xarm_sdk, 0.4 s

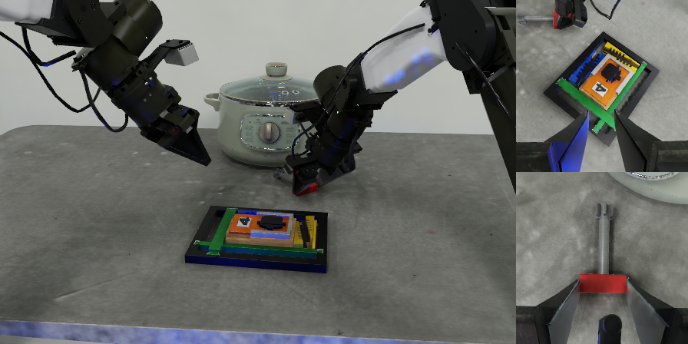R 491 -50 14, 39 36 -85, 67 -75 -1, 46. L 282 96 140, 31 -54 -78, -80 -59 8, 24. Camera -338 -46 368, 93 9 -37, 10 -99 0
right.set_servo_cartesian([491.1, -50.3, 14.2, -179.6, -32.0, 41.6])
right.set_gripper_position(443)
left.set_servo_cartesian([281.9, 96.5, 140.3, 173.9, -38.3, -50.1])
left.set_gripper_position(236)

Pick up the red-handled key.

right.set_servo_cartesian([490.6, -50.7, 28.9, -179.6, -31.9, 41.6])
right.set_gripper_position(343)
left.set_servo_cartesian([270.0, 37.3, 150.4, 172.6, -51.3, -64.6])
left.set_gripper_position(232)
